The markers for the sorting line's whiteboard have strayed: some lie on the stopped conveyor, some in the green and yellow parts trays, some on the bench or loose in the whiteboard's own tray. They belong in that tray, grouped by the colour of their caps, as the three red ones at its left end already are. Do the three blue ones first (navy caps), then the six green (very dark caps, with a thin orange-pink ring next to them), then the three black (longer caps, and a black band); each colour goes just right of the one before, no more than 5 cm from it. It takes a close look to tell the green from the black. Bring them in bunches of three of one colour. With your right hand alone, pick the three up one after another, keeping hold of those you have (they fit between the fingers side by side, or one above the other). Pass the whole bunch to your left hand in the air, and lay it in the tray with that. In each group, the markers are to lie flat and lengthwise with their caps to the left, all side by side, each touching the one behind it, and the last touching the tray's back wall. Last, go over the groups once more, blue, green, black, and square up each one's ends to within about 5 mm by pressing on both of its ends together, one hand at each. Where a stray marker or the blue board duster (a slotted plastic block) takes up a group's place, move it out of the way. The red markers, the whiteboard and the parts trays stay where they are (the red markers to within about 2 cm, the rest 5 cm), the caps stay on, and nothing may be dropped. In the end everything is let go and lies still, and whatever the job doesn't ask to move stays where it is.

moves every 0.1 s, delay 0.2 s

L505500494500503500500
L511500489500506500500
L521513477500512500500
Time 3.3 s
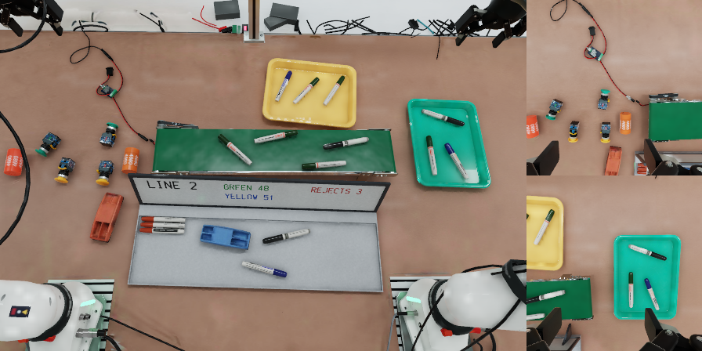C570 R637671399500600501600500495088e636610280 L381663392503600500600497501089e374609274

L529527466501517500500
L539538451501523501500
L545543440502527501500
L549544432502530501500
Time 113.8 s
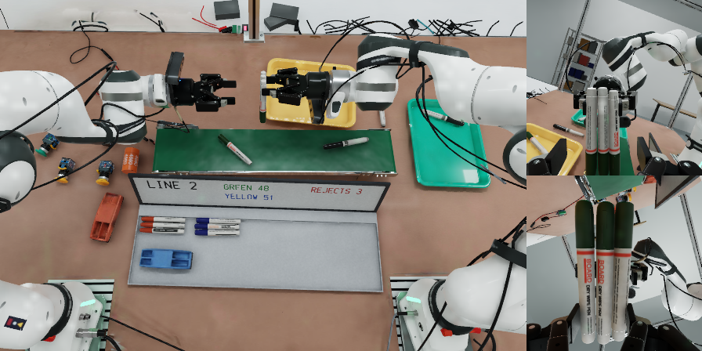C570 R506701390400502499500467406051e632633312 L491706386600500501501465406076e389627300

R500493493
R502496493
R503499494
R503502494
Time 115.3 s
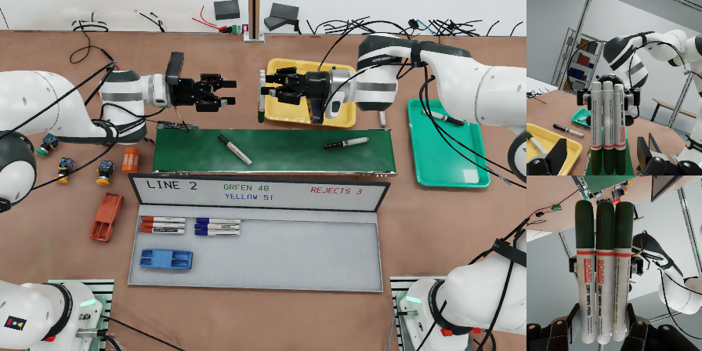C570 R505699388400499499501466406051e634633312 L491706385600500501501465406076e389627300

R501502500
R501503500
R501503500
R501502500
R500502500
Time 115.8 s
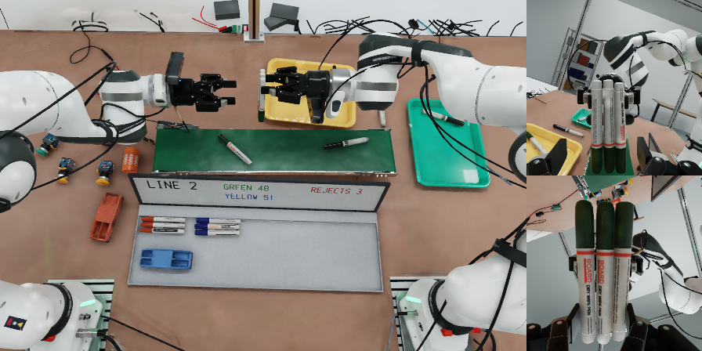C570 R505698388400500499501466406051e634632312 L491706385600500501501465406076e389627300

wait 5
L511500499
L523499499
L535499499
L545500502
L547500507
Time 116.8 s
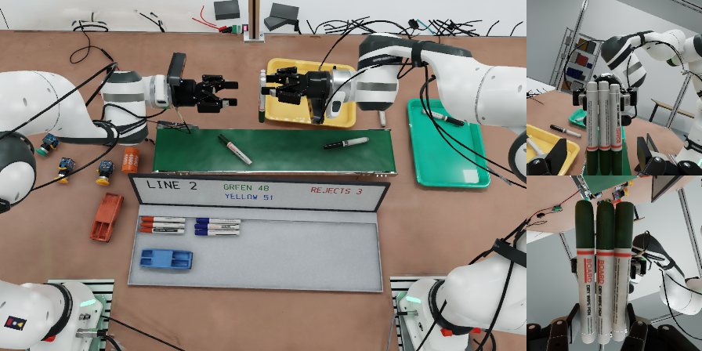C570 R505699388400500499501465406051e634632312 L493705384600500500500465406076e390627300

L546500511
L537503514
L529505516
L519506517
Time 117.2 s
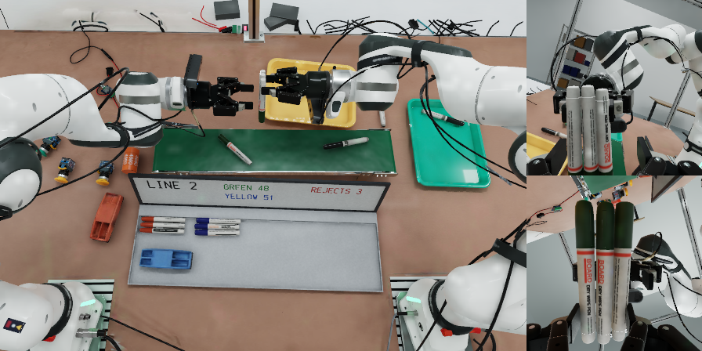C570 R505699388400500499501465406051e634632312 L505703381600501499499466406076e393627299

L513506517500497499500
R499498499 L512505515
R498498499 L512505514
R498498499 L511505514
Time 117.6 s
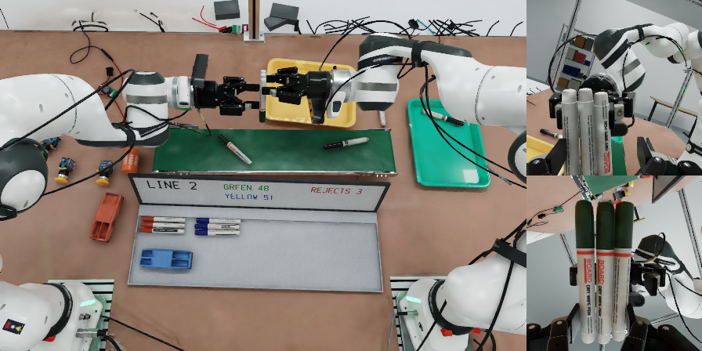C570 R506699389400500500500465406051e634632312 L508704381600502499500466406076e395629300

R498498499 L511505514
R500499500 L510505512500498499460
R502499502 L507504509500499500460
R503500503 L503502505500499500460
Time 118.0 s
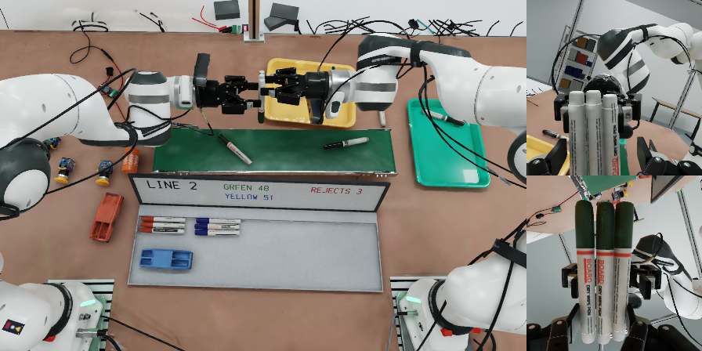C570 R505699388400500499501466406051e633632312 L509704383600501500501466406075e395630300

R503500503 L500499503500500500460
R501499501 L498498501500500500460
L498498501500500500460
L498498501500500500460
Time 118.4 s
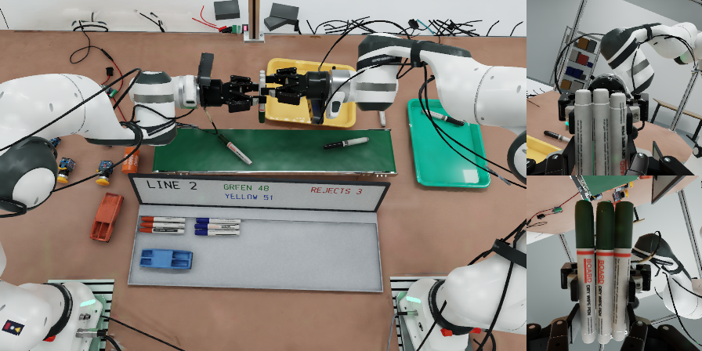C570 R505699388400501499501466406051e633632312 L511705385600501501501466406053e396632302

L498498501
L498498500
L498498500
L498499500
L498499500
L498499500
L498499500
L498499500
L498499500
L498500500
L498500500
L498500499
L498500499
L498500499
L498501499
L498501499
L498501499
R500501499500500500519 L498501499
R500501499500500500519 L498501499
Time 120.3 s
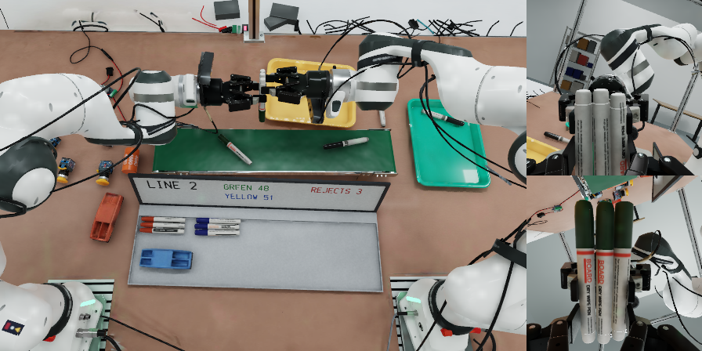C570 R505698388400500499501466406050e633632312 L511705385600501501501466406053e396632302

R500501499500500500519 L498501499
R500502500500500500514 L498501499
R501502501 L502500494
R501502502 L506499492
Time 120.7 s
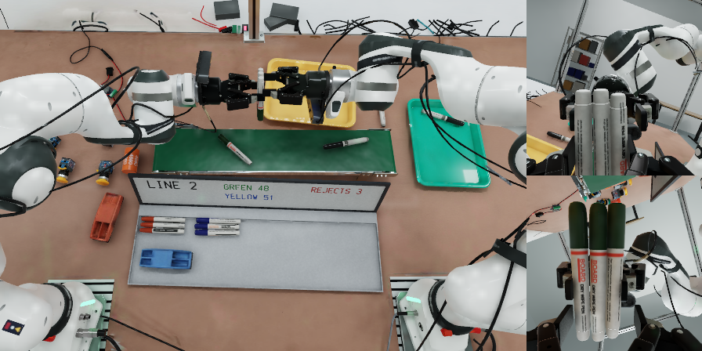C570 R505698388400500499501466406069e633632312 L509705387600501502502466406053e396632302

R501502502 L506499491
R500501501 L505498493
L504499495
L502499497
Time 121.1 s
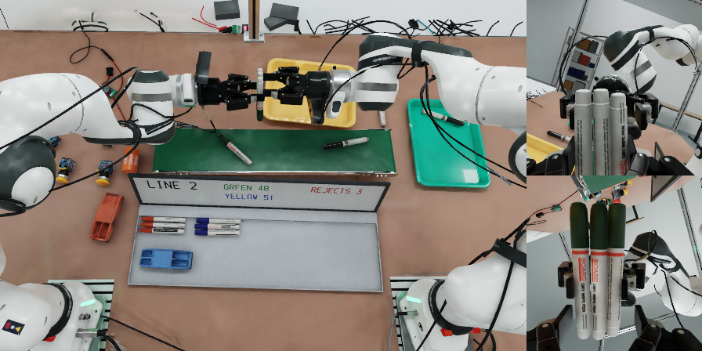C570 R505698388400500499501465406069e634632312 L510705386600501502502465406053e396632302

hold
R512501501
R524501501
R536501500
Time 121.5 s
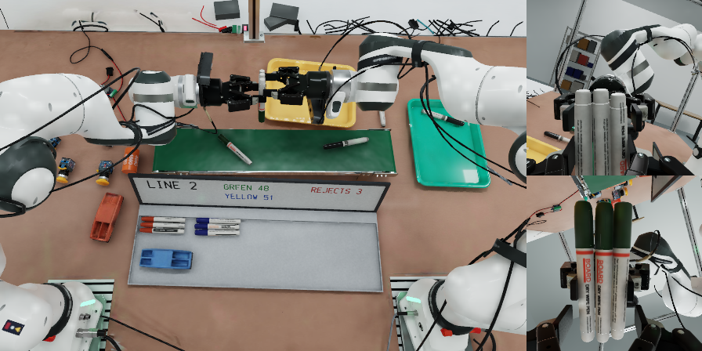C570 R505698388400500499501466406069e634632312 L511705385600501501501465406053e396631302

R544500497
R537500497503498495500 L500501494501500504490
R528499496506498491500 L501501487502500507490
R521509499510498485500 L503503475503499513490
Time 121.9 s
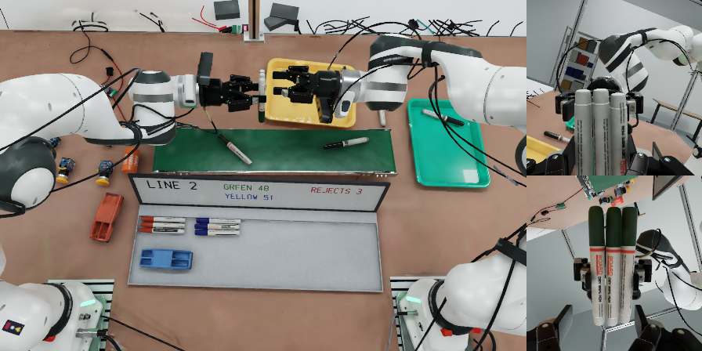C570 R514699391400497501500465406069e637632311 L511705385600501501501466406053e396631301

R519519501514497480500 L505505466505499518490
R525529507519496473500 L507506451506500525490
R529535513522496469500 L507506441507500530490
R531534519524494467500 L506506436508501532490
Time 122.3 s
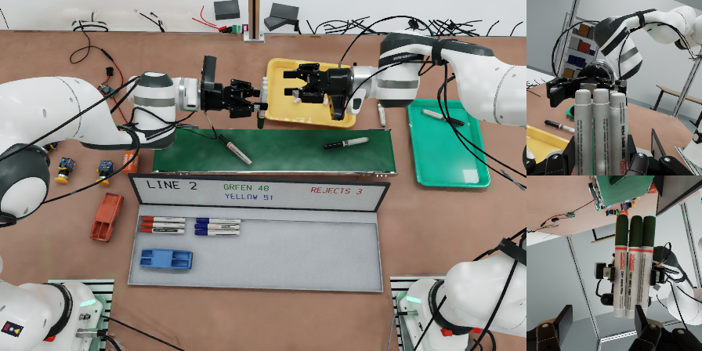C570 R521703392400507499499474403069e639630310 L512707378599513500504469405053e397626296

R531531523525493466500 L505505433508501533490
R531529526525491467478 L504505434508502533490
R531528527525490467478 L503506436508502532490
R531528528524488468479 L503506448507502526490
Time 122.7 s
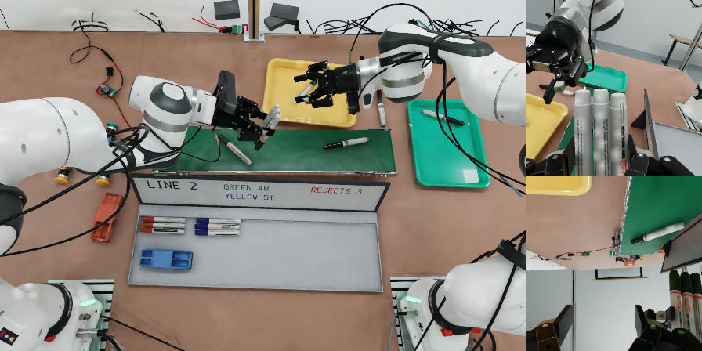C570 R531716396407537497502497400069e636628308 L515709359589545499510479403053e398617281

R532527529522487468495 L503505459505501521490
R532526530520485468500 L502506468504501517490
R532526531519485468500 L502506473504501516490
R531526533517484469500 L503505473504501515490
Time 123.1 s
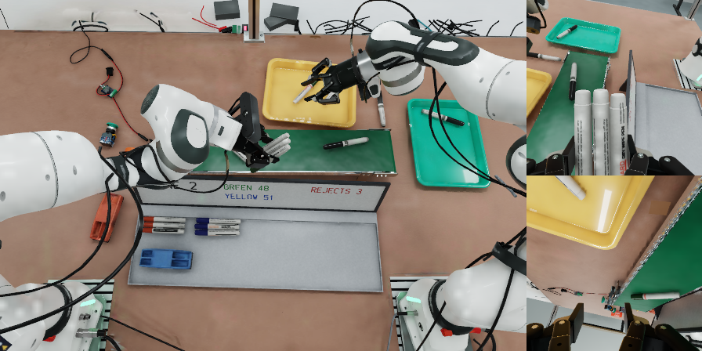C570 R540728402424565496520519404047e632628308 L517711341572569499511488401053e397612269

R529528535516483470500 L505504472503502515490
R528530536514482470500 L506504471503502515490
R528532537512481470500 L506504471503502515490
R529532537510480469500 L507509461503503520490
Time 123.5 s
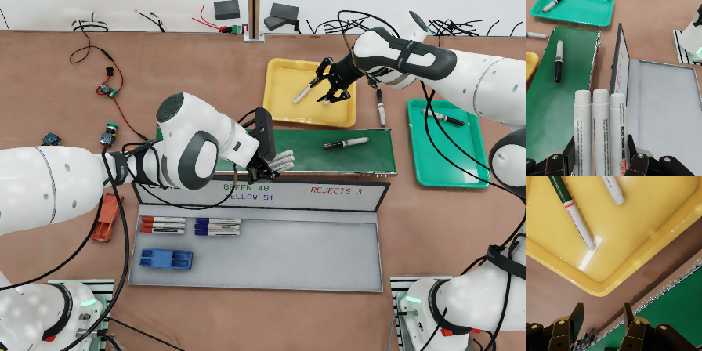C570 R551738407448586497547525415048e626630309 L518713332559581499509493401053e398611265

R530530537508480469500 L508513451503505525490
R526529536506482472500 L511524443503506528490
R523527534505484475500 L516532441502507529490
R518527531504488480500 L520542450502506526490
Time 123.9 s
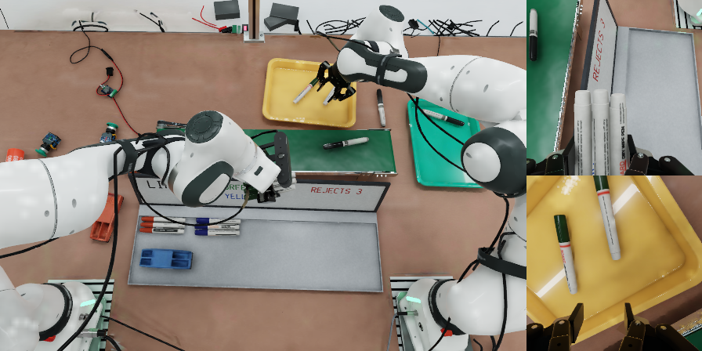C570 R561750414476597497572515432048e620638314 L517718318537593500506498400053e399611263

R514526527504490483500 L524550459501506523490
R509515523504493489500 L525556472500504518490
R505503519504496492500 L525558481499503514490
R503492517503498495500 L522557492499502508490
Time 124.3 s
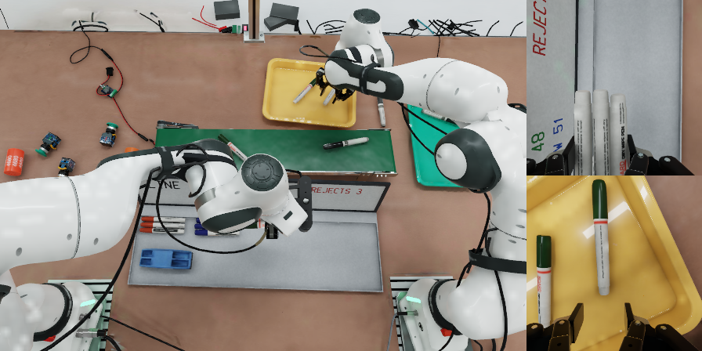C570 R566761418494600497582503443048e614647319 L517728300510600501499501400053e407614263

R503486515503499496500 L520555500500501504490
R502485514503500496500 L518554504
R502487513503500496500 L518552505
R501490510503500496500 L518537504
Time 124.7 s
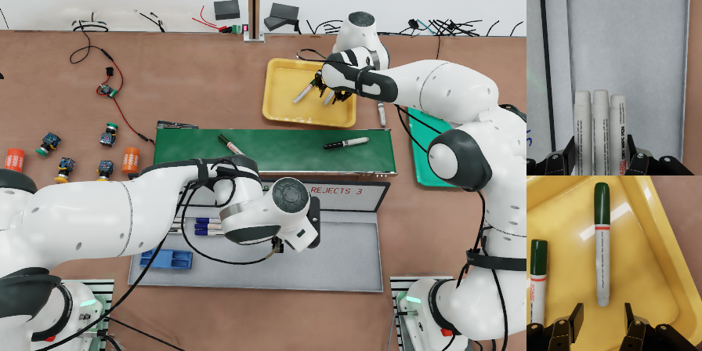C570 R567764420497600497583501445048e613650320 L518745295499600500497500400053e417621266

R500494506502500497500 L518523503
R500499503 L518510502
R500501501 L518503503
R501502500 L518501502
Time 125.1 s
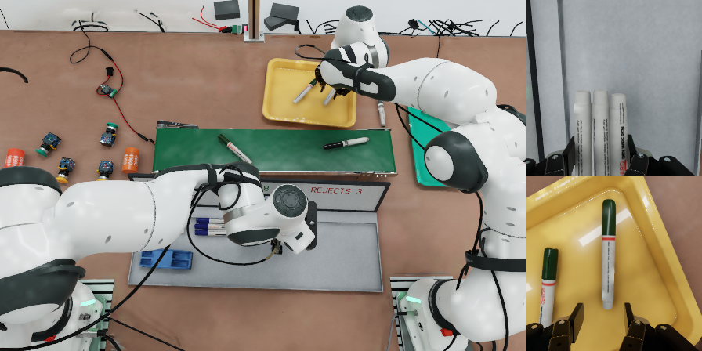C570 R567760422500600500584500446048e611650320 L518756296498600499497499400053e422625269

R501502500 L516502502
L514504502
L510506501
L506506501
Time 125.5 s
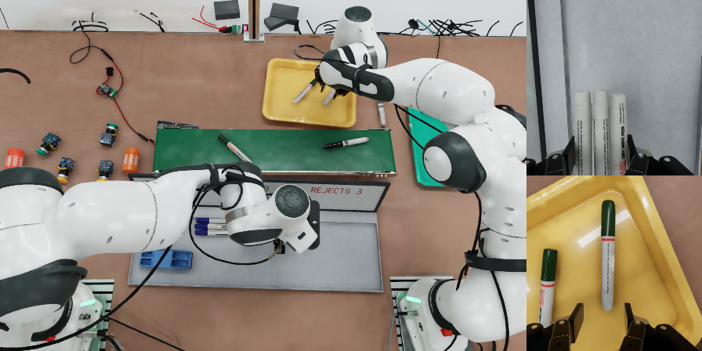C570 R567761422500600500584499446048e611650320 L520755296499600500497500400053e423626269

L503504501
hold
L499498500
L498497500
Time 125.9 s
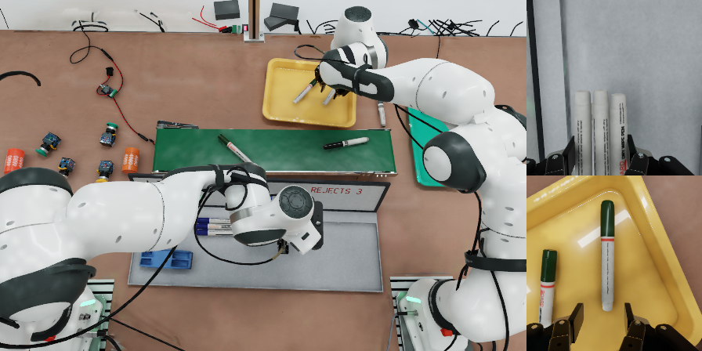C570 R567761423501600500584499445048e611650320 L523757296500600500497500400053e424628270

L498497500
L497497499
L497497499
L497497499
L497497499
L497497499
L497498499
L496499499
L496500499
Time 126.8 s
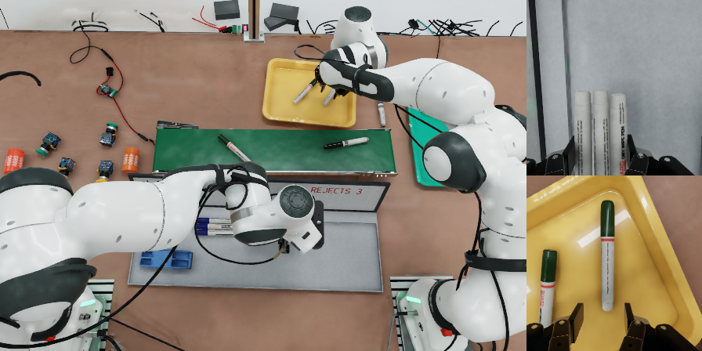C570 R567761423501600500584499445048e611650320 L523756297500600500497500400053e425628270

L496501499
L496501499
L497500499
L498500499
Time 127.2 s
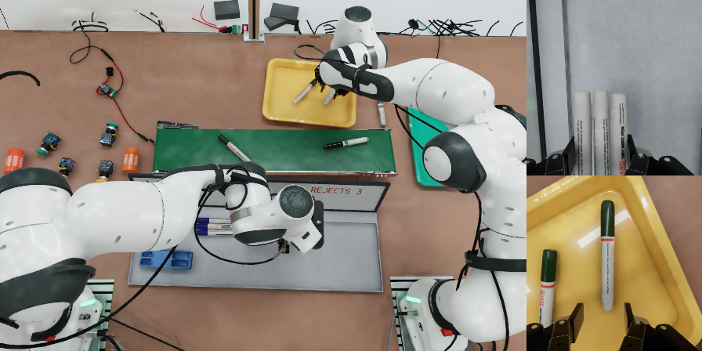C570 R567761423500600500584499445048e611650320 L523756297500600500497500400053e424628270

hold
hold
hold
hold
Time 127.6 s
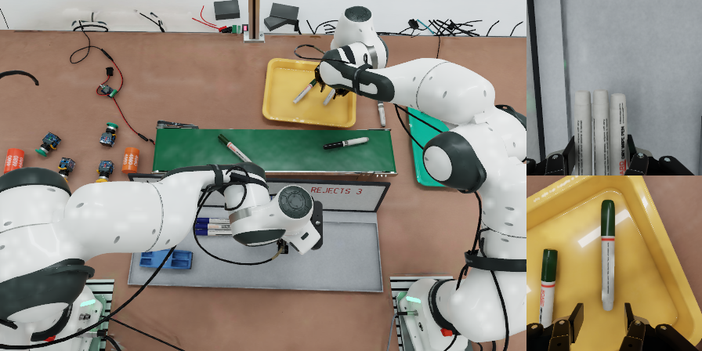C570 R567761423500600500584500445048e611650320 L522756296500600500497500400053e424628270

L501513504
L501526507
L502537509
L505545511
L507543509
L509537507
L510527506
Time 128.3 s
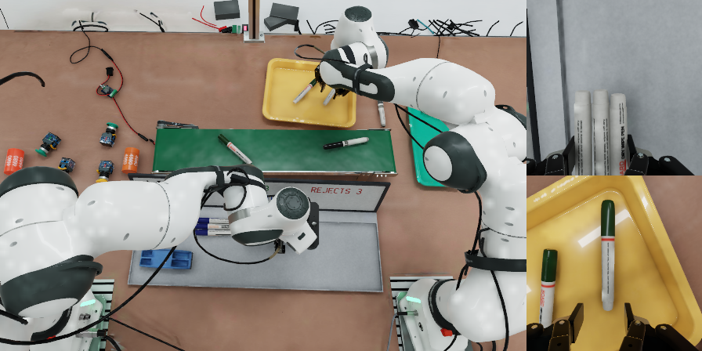C570 R567761423500600500584500445048e611650320 L520763297498600500496500400053e426630271

L511518506
L512511506
L512508507
L512507507
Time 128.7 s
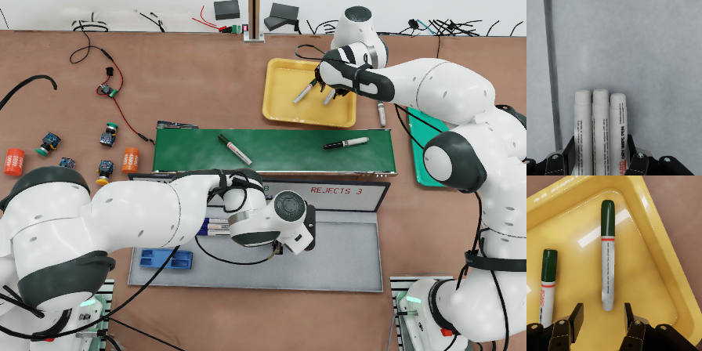C570 R567761423500600500584500445048e611650320 L520770298498600500496500400053e429633273

L512507507
L511507505500499499514
L508507503500499499506
L505505502500500500506
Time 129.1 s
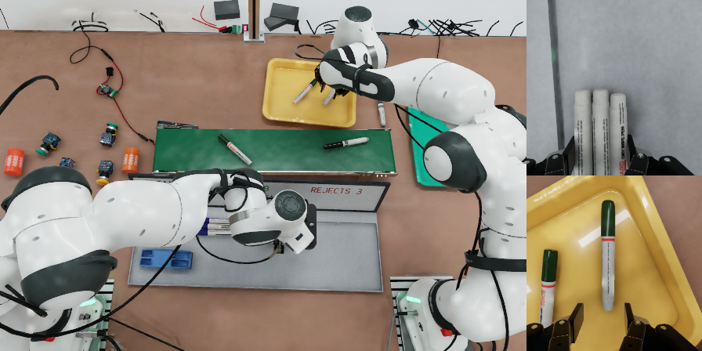C570 R567761423500600500584500445048e611650320 L521771299499600500496500400053e429634273

L502502500
hold
L498498499
L498498499
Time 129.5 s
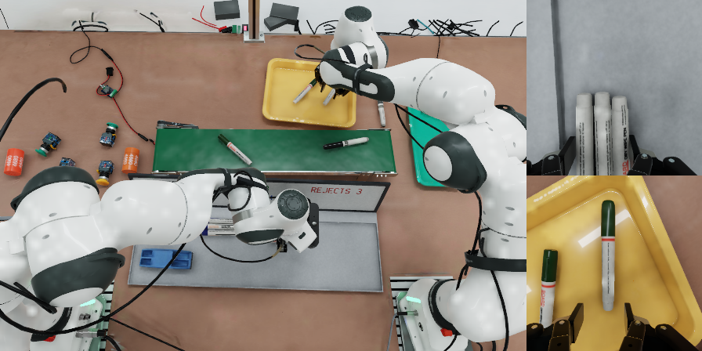C570 R567761423500600500584500445048e611650320 L523773300500600500497500400059e431636274

L497498498
L497498498
L497498498
L497498498
L497498498
L497488498
L498477498
L498471499
L498469499
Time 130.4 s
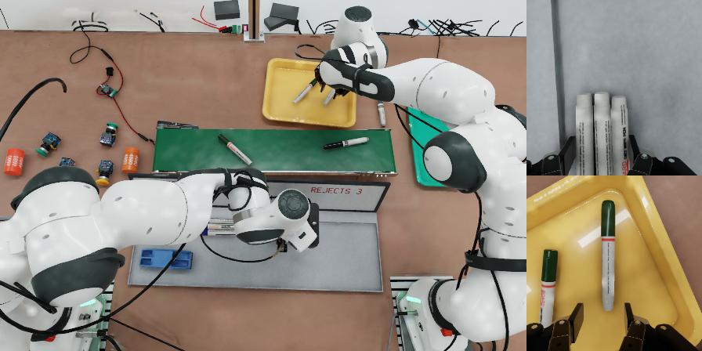C570 R567761423500600500584500445048e611650320 L523772300499600500497500400059e430636274

L493478484499500500460
L487489468499500499460
L483498458498499500460
L481501456499499500460
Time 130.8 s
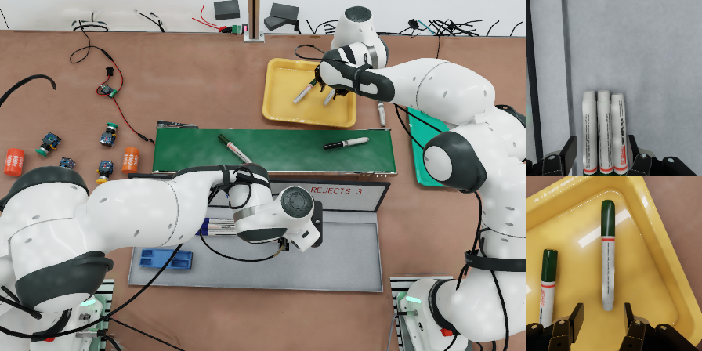C570 R567761423500600500584500445048e611650320 L524764299499600501496501400049e428632272

L485503469500499499475
L490505483500499498482
L493515494500499498494
L495524501
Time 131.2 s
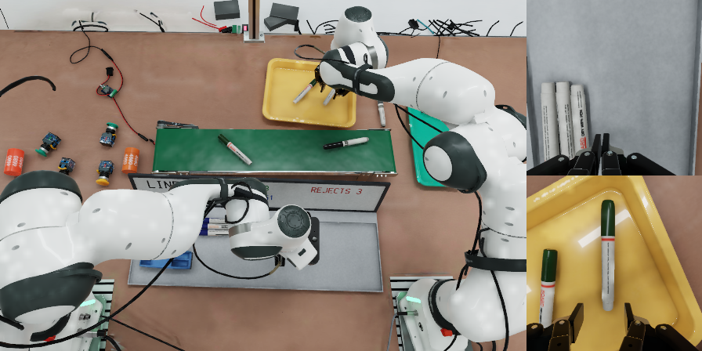C570 R567761423500600500584500445048e611650320 L520765287498600500496500400003e427630269

L497522502
L499518503
L501512502
L502507502
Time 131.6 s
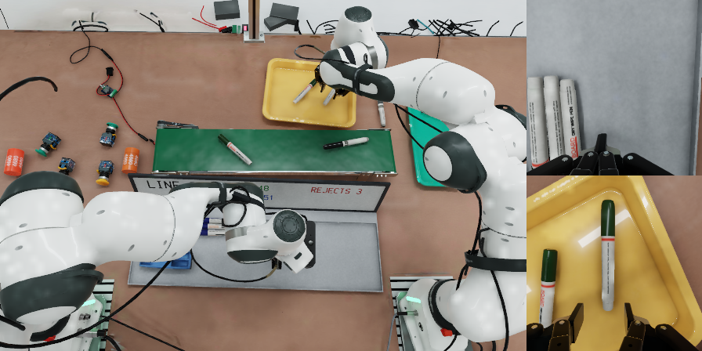C570 R567761423500600500584500445048e611650320 L518769286498600499496499400000e427630269

L502504506
L501502510
L500501513
L501500514
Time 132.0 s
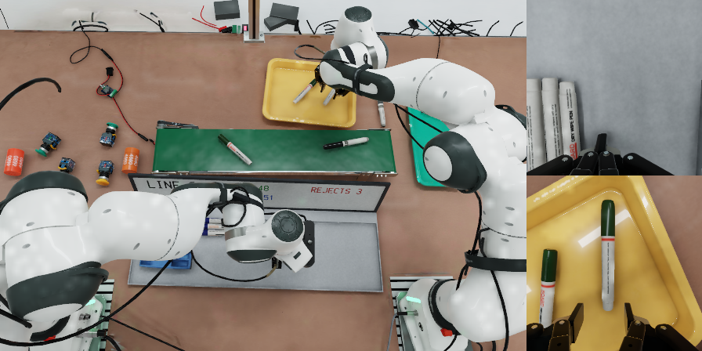C570 R567761423500600500584500445048e611650320 L519771287499600500497500400000e428631270

L502500514
L503500513
L504500511
L505500509
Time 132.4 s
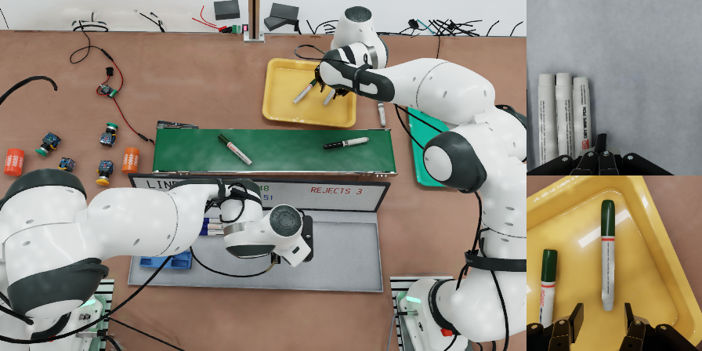C570 R567761423500600500584500445048e611650320 L518771290499600500499500400000e428631271

L505500507
L506501506
L506501505
L506501504
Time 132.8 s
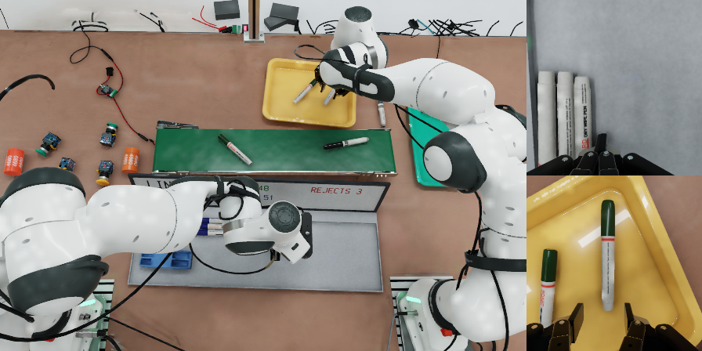C570 R567761423500600500584500445048e611650320 L518771292499600500499500400000e427631271

L506501504
L506501504
L505501503
L503501502
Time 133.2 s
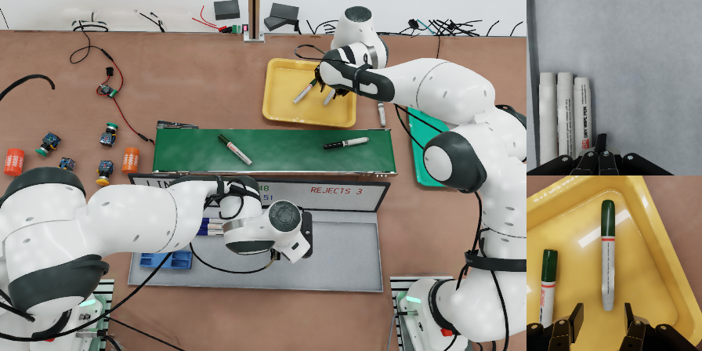C570 R567761423500600500584500445048e611650320 L518771293500600500498500400000e427632271

hold
hold
hold
hold
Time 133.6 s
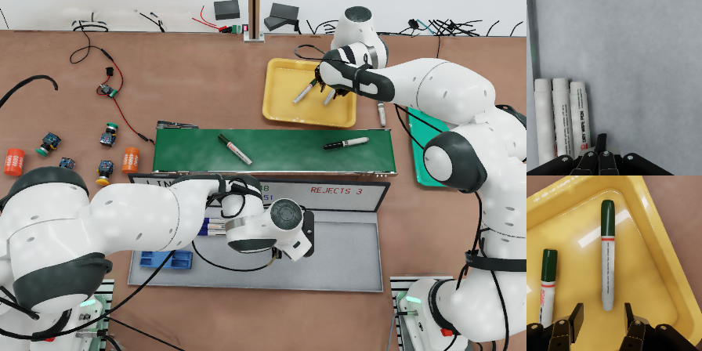C570 R567761423500600500584500445048e611650320 L519771293500600500497500400000e428633272

hold
hold
hold
hold
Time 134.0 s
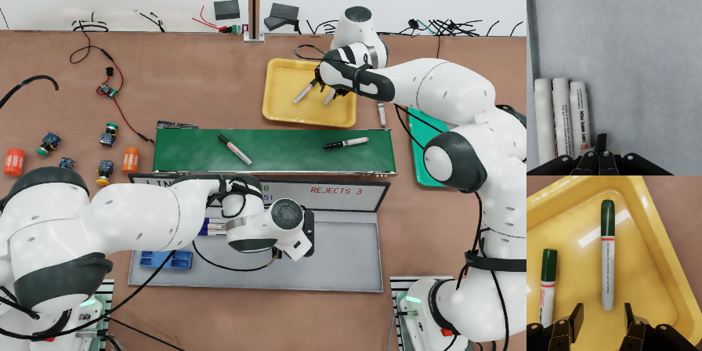C570 R567761422500600500584500445048e611650320 L519771293500600500497500400000e428633272

hold
L499496494
L499492488
L500471488
L499451490
L494432499500499497500
L487422508500497493500
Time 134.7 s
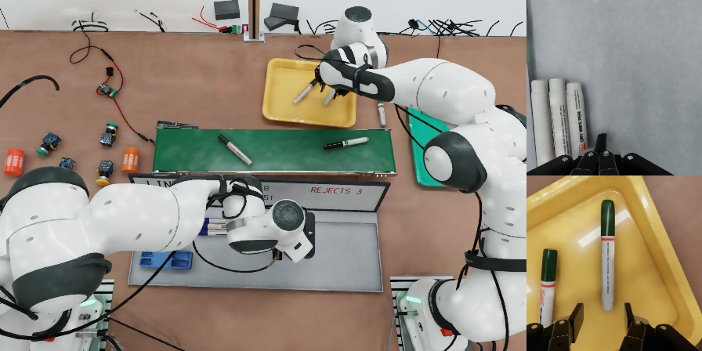C570 R567761422500600500584500445048e611650320 L520769292499600500496499400000e427631272

L475421520500496488500
L462425527500495484500
L449428538500494479500
L441430545500493474500
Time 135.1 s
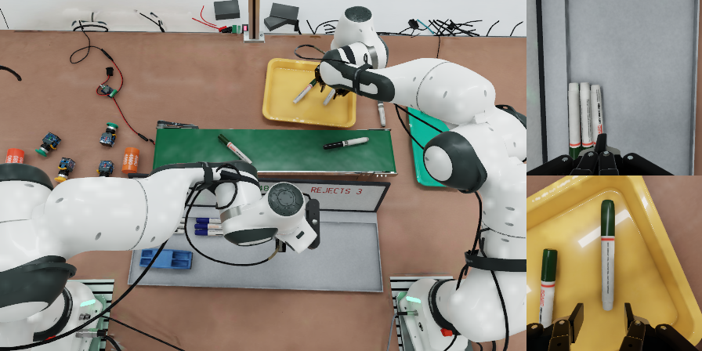C570 R567761422500600500584500445048e611650320 L521748297507600499498499400000e417622269

L443449542501493476540
L447468535502494480540
L455484526502494484540
L464493521502495485540
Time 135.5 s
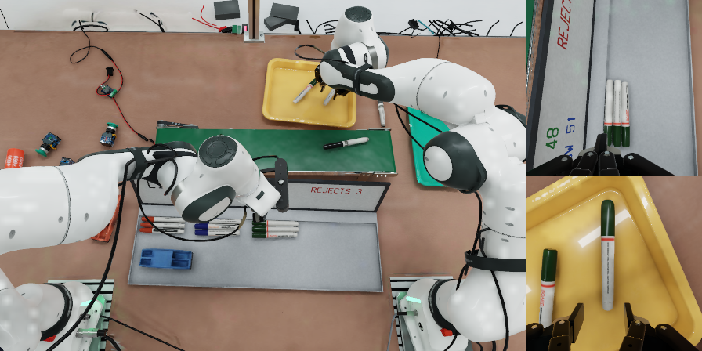C570 R567761422500600500584500445048e611650320 L509729312531595497503496400008e399611263

L468495522501495485540
L469494525501495485535
L467491528501494486522
L466489530501494486509
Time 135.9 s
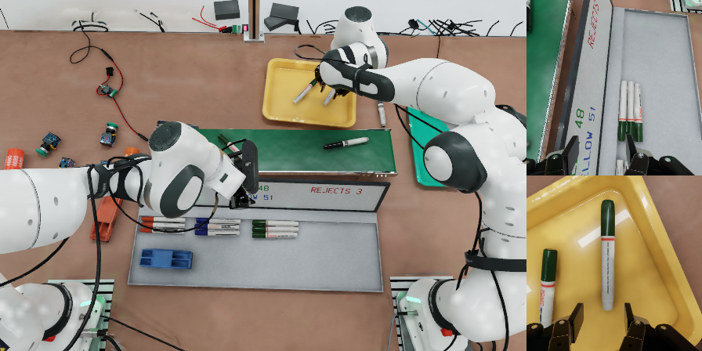C570 R567761422500600500584500445048e611650320 L500727319547588497506494400060e392608259

L458487539500493482500
L451485546498493478500
L444483552496493474500
L442482555495493472500
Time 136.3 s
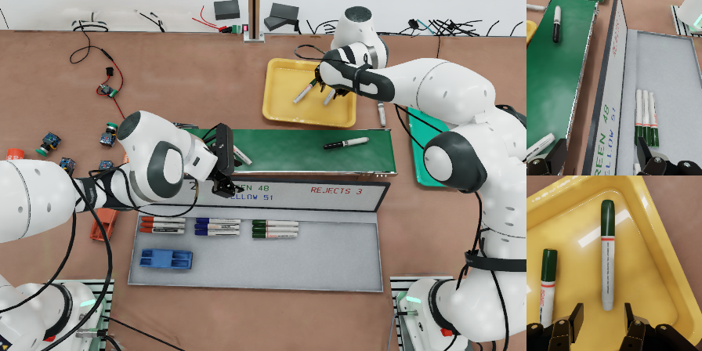C570 R567761422500600500584500445048e611650320 L493725331562579499509491401076e389607260

L443481556495493471500
L446483555494494472500
L449487555493494472500
L453491558492495472500
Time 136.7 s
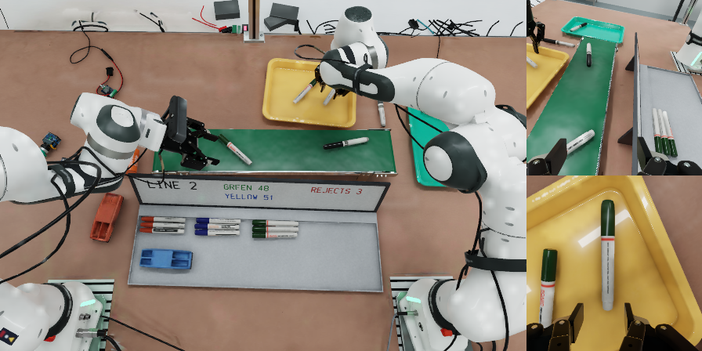C570 R567761422500600500584500445048e611650320 L476719349582557500511484402076e384607265

L455493563492495472500
L457495566492496472500
L462497561492497475500
L467498555493498477500
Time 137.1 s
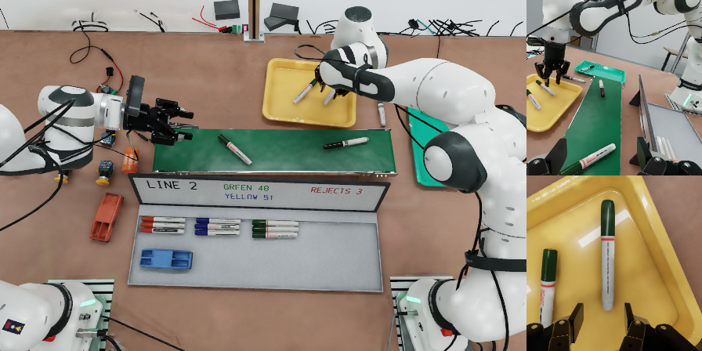C570 R567761422500600500584500445048e611650320 L460712364596529500508475404076e381611277

L477498544494499483500
L484496534495499487500
L493498521496499493500
L499499511496499496500
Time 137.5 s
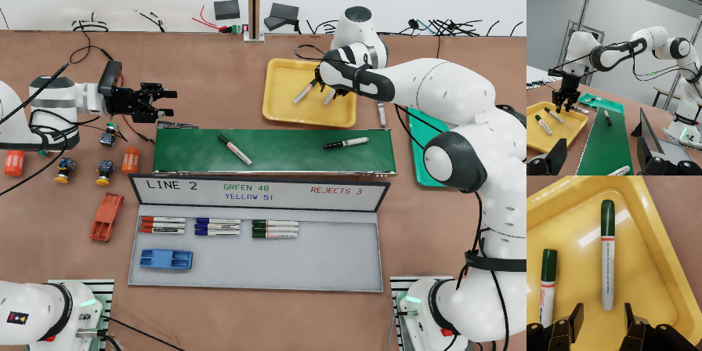C570 R567761422500600500584500445048e611650320 L448710379600505501502468405076e378620294

L502500504496499499500
L502500501496499500500
L502501501496499500500
L501502500496499500500
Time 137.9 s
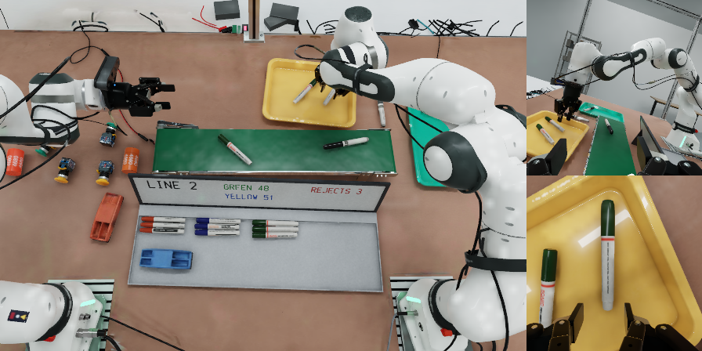C570 R567761422500600500584500445048e611650320 L447709383600500500500469405076e377624299

L501502500497499501500
L501502500
L501503499
L501503499
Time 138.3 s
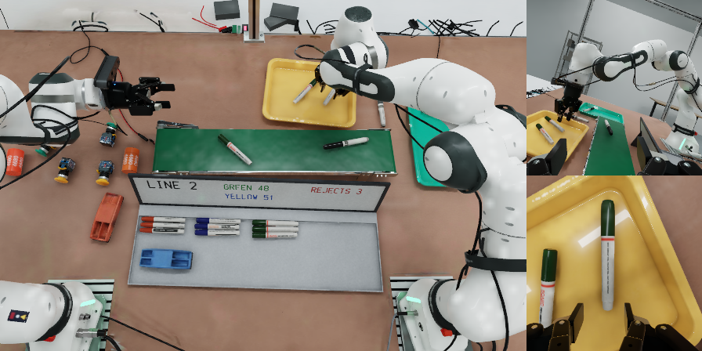C570 R567761422500600500584500445048e611650320 L447708384600500501500466406076e377624299

L501503499
L500503499
L500502500
L499502499
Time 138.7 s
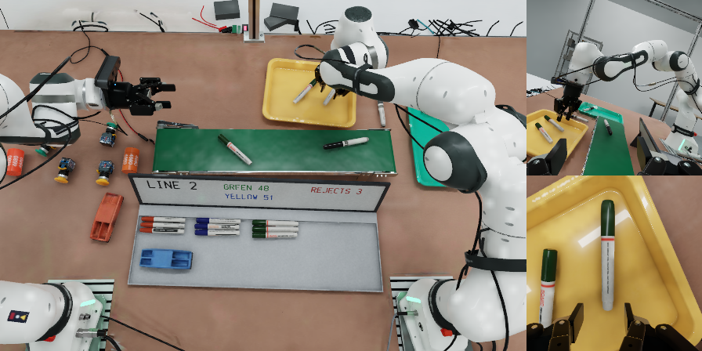C570 R567761422500600500584500445048e611650320 L447709384600500501500466406076e378624299

hold
hold
hold
hold
